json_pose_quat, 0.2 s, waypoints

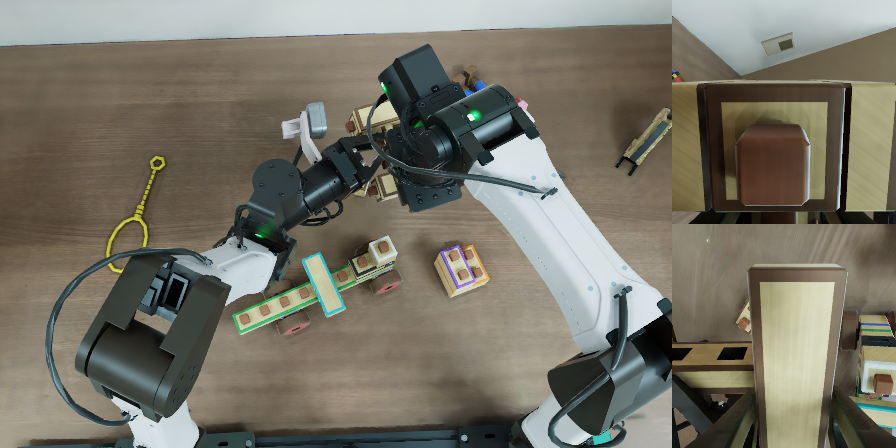R 344 -73 219, 24 12 -96, -92 -27 -27, 30. L 406 -49 200, 55 -84 2, -24 -13 96, 31. Camera 29 31 896, 35 -1 -94, -3 -100 0
{"right": {"position": [0.344, -0.073, 0.219], "rotation": [0.122, -0.794, 0.592, -0.063], "gripper": 0.030}, "left": {"position": [0.406, -0.049, 0.200], "rotation": [0.650, 0.692, 0.106, 0.296], "gripper": 0.031}}

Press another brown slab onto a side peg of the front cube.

{"right": {"position": [0.344, -0.073, 0.199], "rotation": [0.082, -0.798, 0.594, -0.054], "gripper": 0.000}, "left": {"position": [0.401, -0.054, 0.220], "rotation": [0.676, 0.674, 0.088, 0.283], "gripper": 0.000}}
